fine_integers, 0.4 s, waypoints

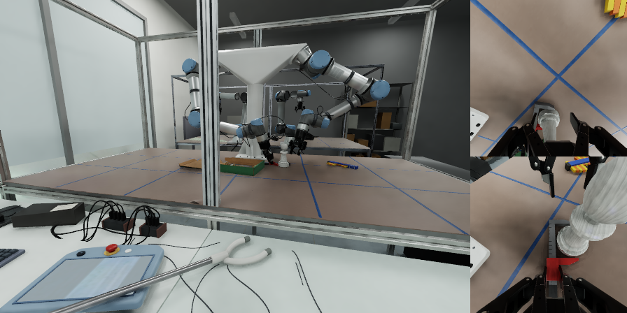R 278 171 21, -18 33 -93, 88 48 0, 26. L 232 332 78, 26 -25 -93, 76 65 4, 75. Camera 1688 256 341, -95 -23 -20, -24 97 0
27796,17121,2109,-14230,-24053,-2816,2635,23229,33176,7752,11786,25244,-1632,7463

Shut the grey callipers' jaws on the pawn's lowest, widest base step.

27795,17121,2109,-14235,-24048,-2824,3,20156,33018,5649,14183,24023,-2810,7456
